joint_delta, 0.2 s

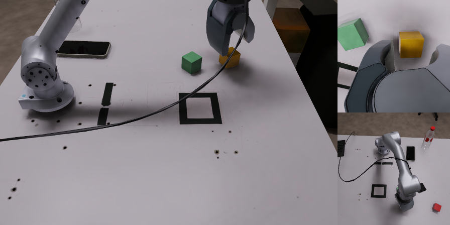R joints 17 131 -114 73 0 -7, 441 139 69, -1 0 -100, 91 42 -1, 64. Camera 271 -511 484, 2 70 -72, 100 -3 0

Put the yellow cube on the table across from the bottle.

R502524454520500490499
